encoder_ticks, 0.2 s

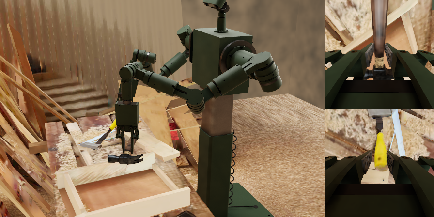R joints 146 -96 42 87 32 -110 -145, 491 -165 139, 29 12 -95, 40 -92 1, 34. L joints -150 -96 136 -57 -37 106 73, 565 249 147, 1 0 -100, -90 44 -1, 28. Camera 941 1742 896, -32 -88 -34, -94 34 0
3715,955,2520,3037,2413,792,403,34,339,959,3597,1395,1623,3248,2883,28

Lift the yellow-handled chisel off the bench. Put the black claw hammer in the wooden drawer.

3739,946,2539,3059,2429,747,416,0,311,1002,3583,1452,1609,3212,3074,0
